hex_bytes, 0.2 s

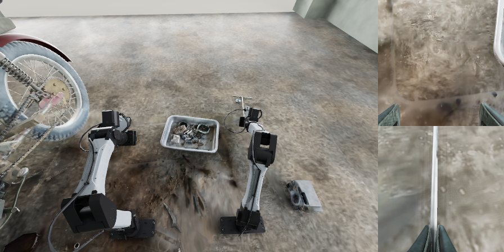R 387 861 732, 12 66 74, 99 0 -16, 7. L -304 665 449, -1 85 52, 100 -1 3, 63. Camera 892, 0 78 62, 100 1 0

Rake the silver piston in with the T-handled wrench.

7687F67077F17C07FCFFF8008008008008008005C9
